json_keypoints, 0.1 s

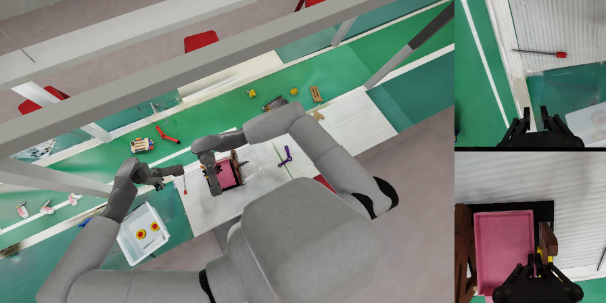R 311 74 61, -18 2 -98, 14 99 -1, 3. L 379 299 99, 0 -5 -100, -99 14 -1, 18. Camera 129 95 1014, 26 -13 -96, -45 -89 0
{"right": {"points": [331.7, 72.0, 179.3, 308.9, 62.7, 61.3, 312.1, 85.1, 61.1]}, "left": {"points": [379.2, 305.8, 218.6, 360.1, 302.1, 98.7, 397.9, 296.7, 98.9]}}

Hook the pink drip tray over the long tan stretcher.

{"right": {"points": [330.5, 72.3, 175.8, 307.8, 64.4, 57.8, 310.6, 84.2, 57.6]}, "left": {"points": [379.0, 306.0, 218.6, 360.4, 302.2, 98.7, 397.5, 297.0, 98.9]}}
